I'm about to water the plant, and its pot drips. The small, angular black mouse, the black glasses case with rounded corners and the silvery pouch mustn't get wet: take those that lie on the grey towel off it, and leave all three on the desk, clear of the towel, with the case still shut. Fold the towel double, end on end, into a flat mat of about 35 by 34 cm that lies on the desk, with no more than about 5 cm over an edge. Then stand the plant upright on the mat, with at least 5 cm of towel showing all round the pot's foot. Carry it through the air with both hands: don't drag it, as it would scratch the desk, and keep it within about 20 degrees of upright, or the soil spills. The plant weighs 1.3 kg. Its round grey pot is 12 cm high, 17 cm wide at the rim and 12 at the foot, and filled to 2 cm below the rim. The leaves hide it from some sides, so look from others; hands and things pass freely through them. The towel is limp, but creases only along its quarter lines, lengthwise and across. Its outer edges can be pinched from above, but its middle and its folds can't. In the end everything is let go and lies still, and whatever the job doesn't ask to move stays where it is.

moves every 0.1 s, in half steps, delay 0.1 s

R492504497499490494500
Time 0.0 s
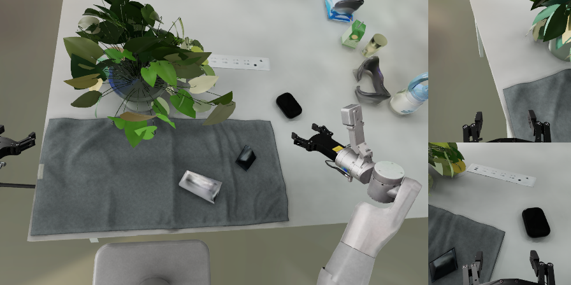C565 R602677335463558572589501545071e597661219 L412683322517560578598496482070e427674203

R485506493499478490500
R481508492498470484500e556464492
R481508492498468482500e563456492
R485516487498468480500
R483514488498466482500
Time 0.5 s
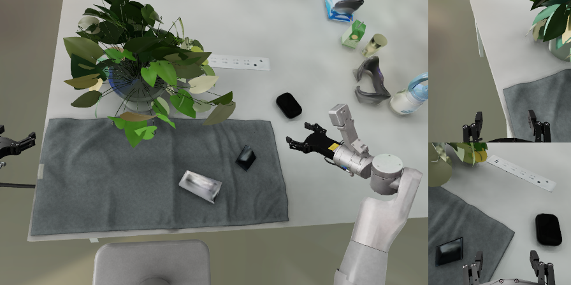C565 R596679333453564561575491566071e605655219 L412683322517560578598496482070e427674203

R479510490498466482500e551452509
R481506492500468480500e555444511
R487512487498466478500
R483512490498466480500
R483508494500468482500
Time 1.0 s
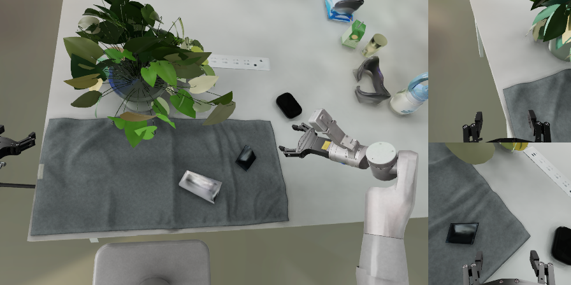C565 R590683330448572545548482586071e615645223 L412683322517560578598496482070e427674203

R481506494500468482500e535448527
R481508496498466482500e535442529
R489510493498466478500
R483506496500468482500
R479506496500466484500
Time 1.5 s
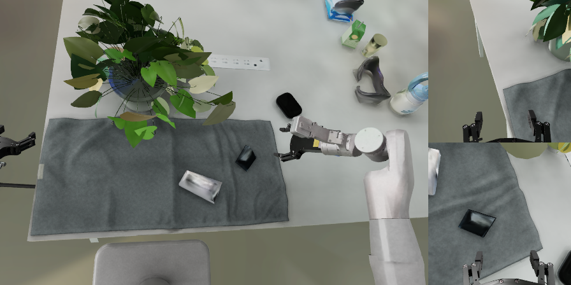C565 R585686328448581528516478596071e620636230 L412683322517560578598496482070e427674203

R479506496500466484500e510466535
R476506498502468484500e510464535
R487506495502468480500
R481506496500466482500
R476508498500466484500e502464540
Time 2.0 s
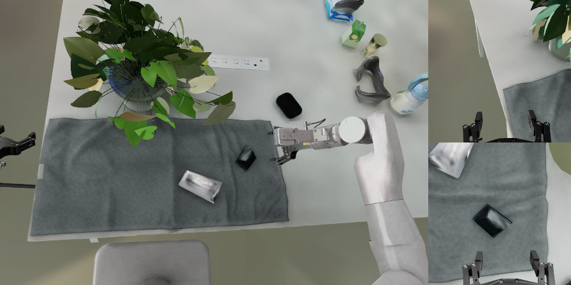C565 R579690325455589512482478596071e620631239 L412683322517560578598496482070e427674203

R482506498500466482500
R486504499502468482500
R482504500502466484500
R478508496500466484500e492464541
R480506498500466482500
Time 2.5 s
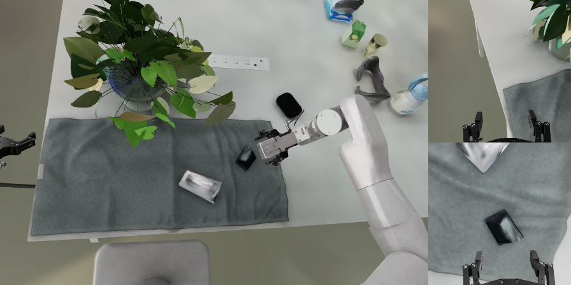C565 R574694322468595499451484586071e619624248 L412683322517560578598496482070e427674203

R480504500500466482500
R478508500500466484500
R486502503501480490500
R488502501501482492500
R490506499501480490500e490480523
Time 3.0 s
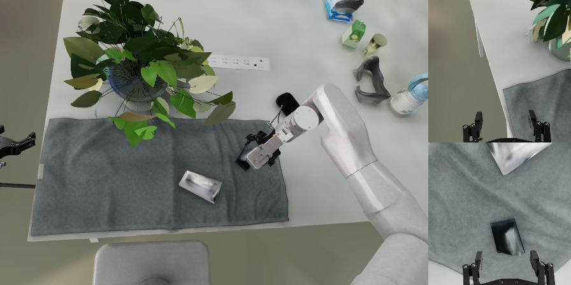C565 R570696322481598493430491571071e616619256 L412683322517560578598496482070e427674203

R486506497501480490500
R490498501501488494500
R490502499501488494500
R492506497499484492500e490478519
R485506495499482492500e488472523
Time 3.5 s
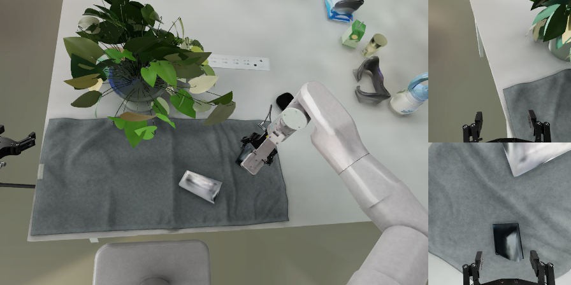C565 R568698320489599490421497561071e614616259 L412683322517560578598496482070e427674203

R492500503501484490500
R492498503501488494500
R494500501
Re498486504
Re500486504
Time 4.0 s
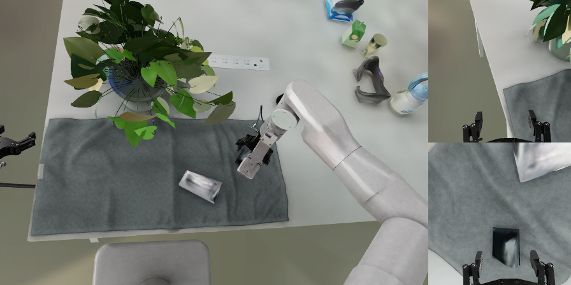C565 R566698320494599490416500554071e612613262 L412683322517560578598496482070e427674203

R500496504
hold
hold
hold
hold
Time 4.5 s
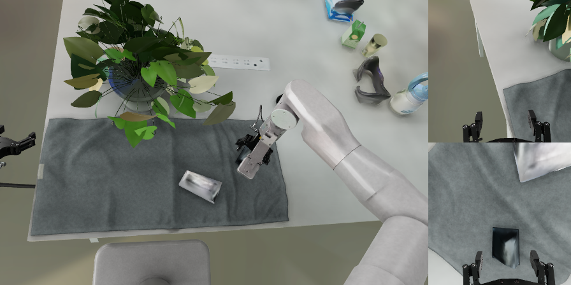C565 R567698321494599490416500554071e612612263 L412683322517560578598496482070e427674203

hold
hold
hold
R502518504500502500500
R503532506500504500500
R504532502
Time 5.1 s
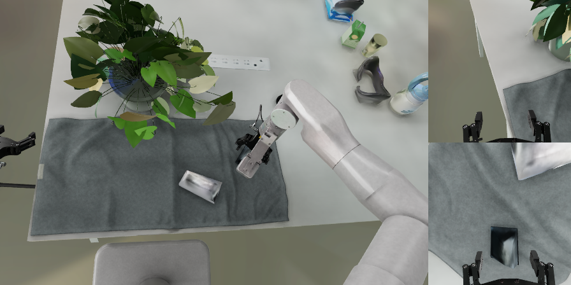C565 R567701322494599491417500555071e611612264 L412683322517560578598496482070e427674203

R502526498e495488509
R500524498e495482511
R504516502
R502512504
R502514500
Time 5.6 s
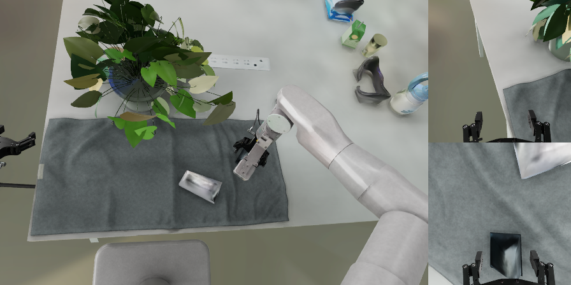C565 R567706322494599490417500556071e609611266 L412683322517560578598496482070e427674203

R502514498
R500514498e495486509
R500514498e495482509
R504504502
hold
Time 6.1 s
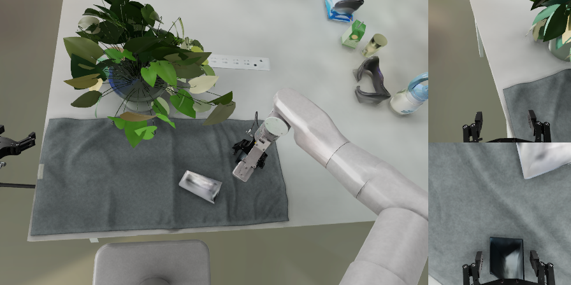C565 R567709321494599490417500555071e608610267 L412683322517560578598496482070e427674203

hold
hold
R500500500500502502460
R500500500500502502460
R502500500500500500460
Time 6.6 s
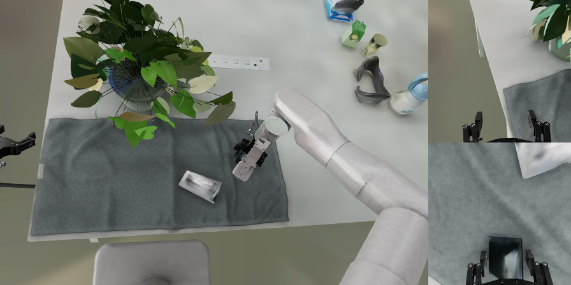C565 R567709322493599490417500556050e608610267 L412683322517560578598496482070e427674203

R502500500500500500460
R502500500500500500460
R500500500500500500460
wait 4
R500478500500506500490 L524502496498510502500
R502456500500512500490 L549502491498520504500
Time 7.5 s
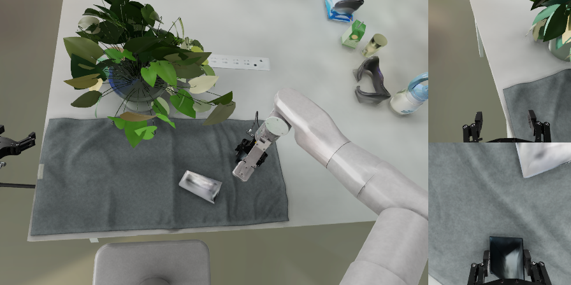C565 R567708321494599490418501557050e610609266 L414683322518560578598497480070e426673202

R510442499502522500490 L565504487499526506500
R522442496502532500490 L571506485497528506500
R543456488502536502490 L571506485497530508500
R557472484502538502490e540468456 L571504485497530508500
R566488479500540500490e536472454 L571506485497530508500
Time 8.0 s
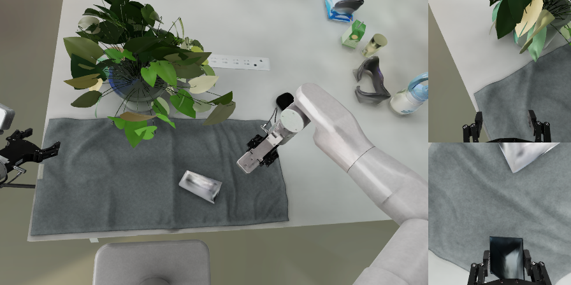C565 R574697318490599492437500578050e616604258 L432684318533564570590501456070e421671201

R568494479502538498490 L571504487497530508500
R568498477502538500490 L571504487497528506500
R568500473500538500490 L571502487499528506500
R568502475498540500490 L571504487499530508500e462482520
R566504473498540502490 L571504487499530508500e456480526
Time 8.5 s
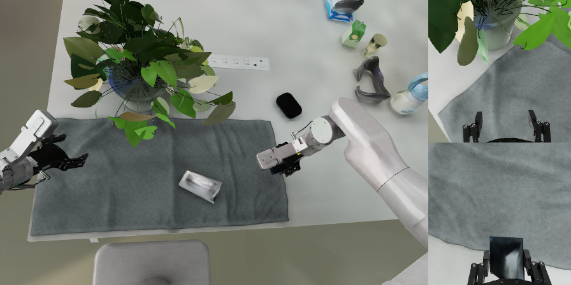C565 R591696313489599497468500595050e624601246 L450686314546567557575504434070e414669204

R568504475500540500490 L567506487497530508500
R568502473500540500490 L569506487497530508500
R566502473500538500490 L567504489499528508500
R568504473500538500490 L565504489499528506500
R566510475500540500490 L557504490498524504500e474480543
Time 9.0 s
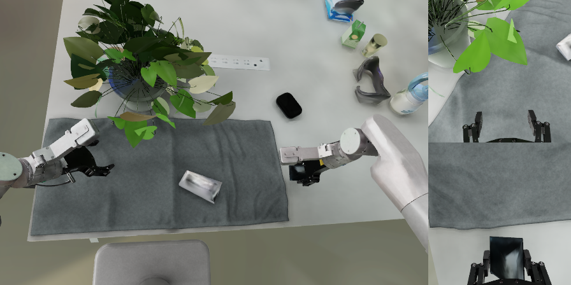C565 R608697307488599501502499600050e629600236 L468688310555572542555507417070e408665212

R566514475500538500490 L546504493499520506500e474478539
R540510482498522500490 L522506496499512506500
R527522487498520500490 L518502498500508502500
R519532492500524500490 L518502498500508502500
R523534486498522498490 L520502498498508502500e484484520
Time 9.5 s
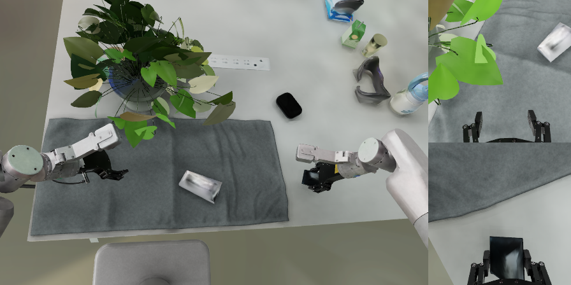C565 R618701304489599504528499596050e630600230 L476688309557574535545507411070e405662218

R513522489498514500490 L512500499e482484516
R506520495500508500490 L502502500500504504500
R504522498500506500490 L506502499
R500522496498506500490 L506502499
R500518496 L506500499500502500500
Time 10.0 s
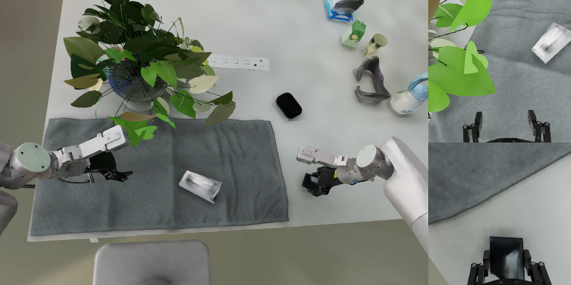C565 R620706303489599505536499593050e630601231 L478689309558575533542508409070e403660221

R498514498500502500490 L506500499e489490509
R498514498500504500490 L506500499e487488509
R498514498 L500502500500502502500
R500514498498504500490 L504502500
R498510498
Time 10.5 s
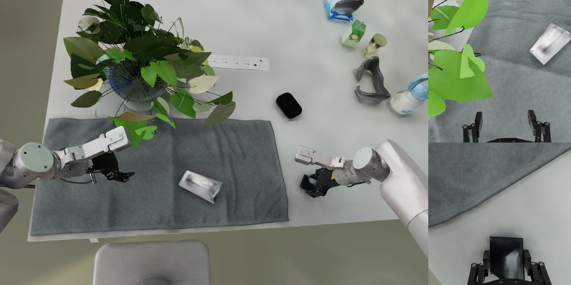C565 R621710303489599505539499592050e630602232 L479689308558575532541507409070e401659222

R498506500
hold
hold
hold
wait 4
R500500500500500500521
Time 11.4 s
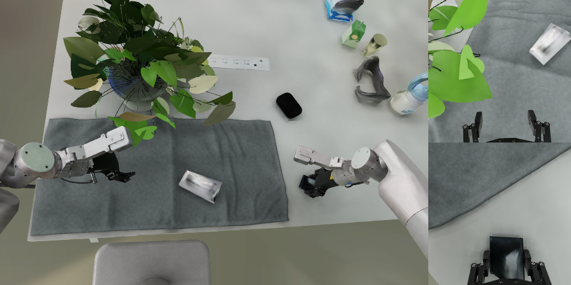C565 R620710303489599505540500592050e630602232 L480689308558575532540507409070e402659224

R500500500500500500521
R500472498500500500518 L528500495498514504500
R500442498 L555502488499524506500
R497432510508510503500 L571498489499528506500
R494440517515518509500 L573500487497530506500e515480569
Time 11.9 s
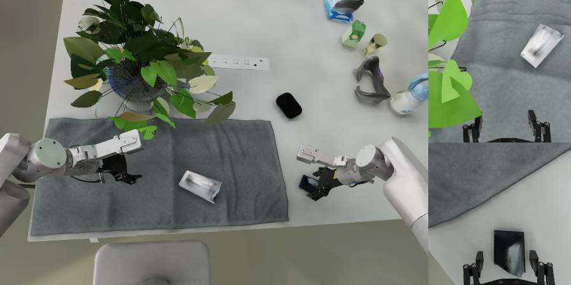C565 R620702303489599506542499591069e630600229 L489690306559577523528507404070e404657231

R484462522517524512500 L573500489499530506500e517476571
R477478530517530512500 L569504489499528506500
R473494531517530512500 L571506487497528506500
R471502531517530512500 L571506487499528506500
R473506527515530513500 L571508487499528506500e537468567
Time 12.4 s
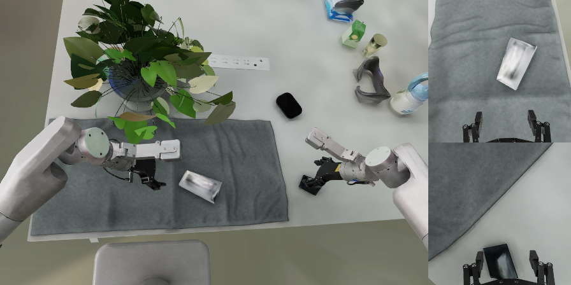C565 R613697311482595526565492576069e631599223 L507691303559581506502506400070e412653247

R471506527515530513500 L569510487497528506500e537460569
R471508527515530513500 L558510494499526508500
R470508525515528513500 L555510490499524506500
R471508527515528513500 L549510491498520504500
R467508527515528513500 L543510492498518504500e534466541
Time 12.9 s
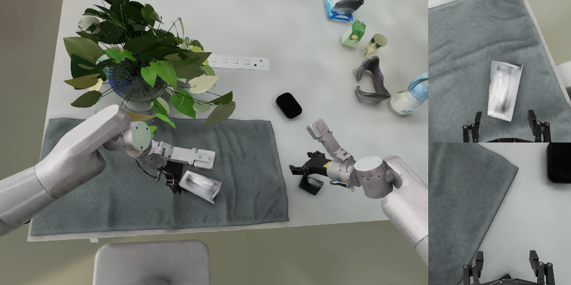C565 R607698320481586547585490552069e631600223 L522694299554584491479503402070e422646260

R465508528517528512500 L536510494498516504500e528462539
R465508528518528514500 L526508499501514506500
R466510524513526513500 L524506498500510504500
R470508519511520509500 L520504496500508502500
R474506517509516509500 L514504497498506502500e510474519
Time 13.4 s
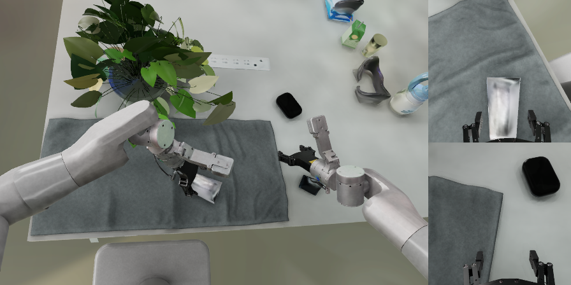C565 R599699329487576564597495525069e631601227 L530696298551585484468501405070e430641267

R485506508505508506500 L508502497e502472518
R486504505504506504500 L502502504
R487502509506508503500 L504502500500502500500
R485504508504508504500 L506502497
R487504507502508504500 L504500498500502500500e501478512
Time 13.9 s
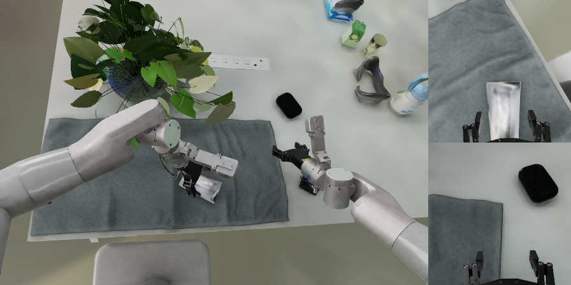C565 R597699331490572568598497518069e630602229 L532696298550585483466501406070e431637269

R487502507505506506500 L504500498e501474514
R487502507505506506500 L498502504502502504500
R490504505504508504500 L500504500500502502500
R492502503 L504500498
R494502499
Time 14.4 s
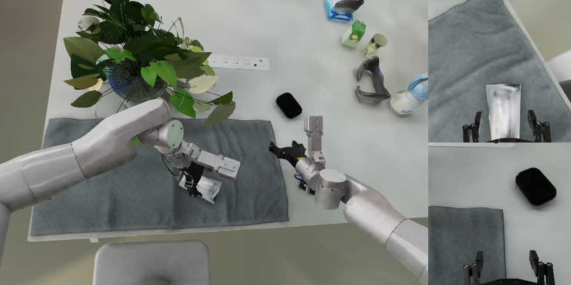C565 R595700333492569572599500512069e630603232 L533697298549585483465501406070e432635271

hold
hold
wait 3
R498514500498500500476 L498518500
R498524500498500500476 L498534500
R498526498500498500484 L498536498
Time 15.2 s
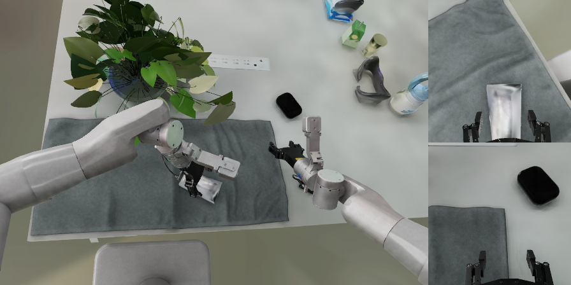C565 R594702333492570571599500512048e629604233 L533699298549585483465502407070e432635271

R500522498 L500528498
R502520498 L500524498
R502516500 L500522498e502496502
R500514500 L500518498e502494504
R500512500 L498514502
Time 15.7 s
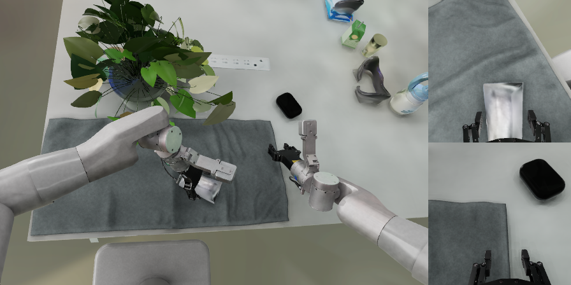C565 R594706333491569571599500512046e629606235 L532705298549585482465501407070e433637270

R502512500 L500512500
R502510500 L502514498
R502510498 L500516498
R500508500 L500510498
R502504500 L500504498
